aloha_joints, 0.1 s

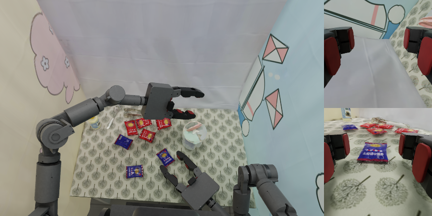R joints -42 93 84 90 -42 -113 -25, 374 -24 45, 71 68 -20, 69 -72 0, 106. L joints -33 92 -142 61 -19 30 132, 615 -135 291, 24 -87 -42, -51 26 -82, 106. Camera 37 11 1261, 49 3 -87, 6 -100 0
[-0.574, 1.608, -2.472, 1.062, -0.340, 0.524, 2.310, 1.00, -0.733, 1.622, 1.469, 1.568, -0.727, -1.969, -0.441, 1.00]

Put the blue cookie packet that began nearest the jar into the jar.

[-0.556, 1.600, -2.474, 1.066, -0.337, 0.527, 2.324, 1.00, -0.733, 1.622, 1.469, 1.568, -0.727, -1.969, -0.441, 1.00]
